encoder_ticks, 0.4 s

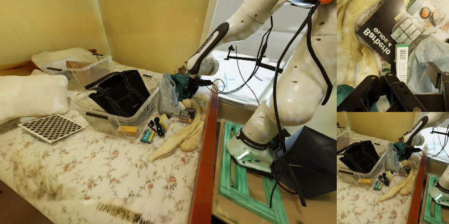R joints -15 8 -16 -144 17 154 -14, 411 -245 168, 11 6 -99, 54 84 11, 50. Camera 260 490 596, 30 -72 -63, -90 -44 7
1872,2139,1862,405,2240,3795,1892,50

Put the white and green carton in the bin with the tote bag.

1856,2255,1896,456,2309,3847,1846,50
